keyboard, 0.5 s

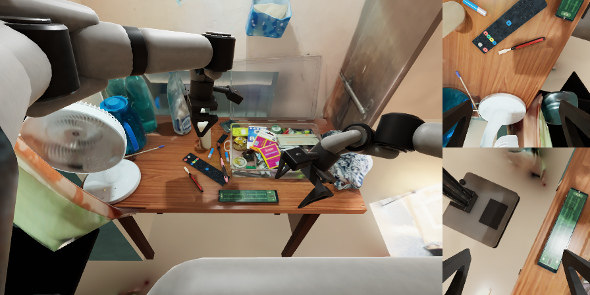R 171 456 302, -52 82 -24, -42 0 91, 89. L -64 388 471, -16 99 -5, 27 -1 -96, 84. Base. Camera 619, 0 72 70, 100 0 0

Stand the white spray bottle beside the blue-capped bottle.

R> x1 B 25 -2 0.0
